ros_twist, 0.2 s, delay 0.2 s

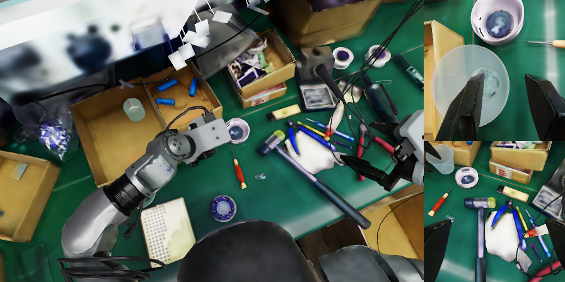R 174 -278 207, 75 31 -59, 39 -92 0, 82. L 318 -45 59, 20 -57 -80, -97 -3 -22, 36. Camera 107 27 651, 34 -12 -93, -34 -94 0

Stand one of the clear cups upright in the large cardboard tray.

right_twist: {linear: {x: 0.000, y: 0.000, z: 0.000}, angular: {x: 0.00, y: 0.00, z: 0.00}}
right_gripper: {position: 0.082}
left_twist: {linear: {x: 0.005, y: -0.001, z: -0.017}, angular: {x: 0.00, y: 0.00, z: 0.00}}
left_gripper: {position: 0.035}
